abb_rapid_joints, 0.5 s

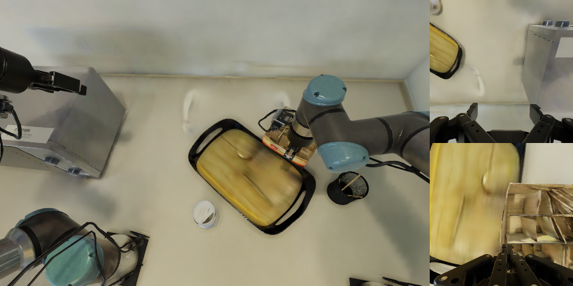R joints 106 -86 118 -122 -90 133, 408 -141 120, 0 0 -100, 89 -46 0, 3. L joints 71 -126 112 -102 -83 -16, 373 450 418, 45 -1 -89, 1 100 -1, 87. Camera 87 1 781, 44 16 -88, 16 -98 -10
T_ROB_R: MoveAbsJ [106.2,-85.8,117.7,-121.7,-89.9,133.4], vmax, fine, tool0;
T_ROB_R: g_MoveTo 3.2;
T_ROB_L: MoveAbsJ [71.4,-125.9,111.8,-101.9,-82.5,-16.3], vmax, fine, tool0;
T_ROB_L: g_MoveTo 86.9;

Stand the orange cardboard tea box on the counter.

T_ROB_R: MoveAbsJ [84.8,-88.2,120.3,-121.8,-90.0,112.0], vmax, fine, tool0;
T_ROB_R: g_MoveTo 0.0;
T_ROB_L: g_MoveTo 87.6;
